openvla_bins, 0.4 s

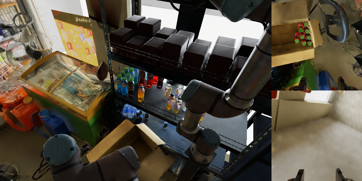R 41 -415 349, -58 -79 18, -81 56 -13, 58. L -266 293 646, -23 46 86, -82 38 -43, 57. Camera 1055, 0 -74 -67

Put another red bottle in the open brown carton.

82 209 137 148 121 79 169 129 128 129 128 128 128 168
